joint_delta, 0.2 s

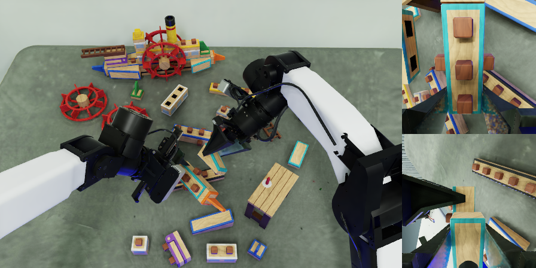R joints 21 126 119 -84 -49 -7, 354 -31 155, -31 69 -65, 31 -58 -76, 31. L joints -31 94 65 -25 19 102, 337 35 116, 30 -57 -77, -56 55 -62, 31. Camera 5 -8 708, 58 0 -81, 1 -100 0

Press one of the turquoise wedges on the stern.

R506487471525492507469 L494500501508482508469
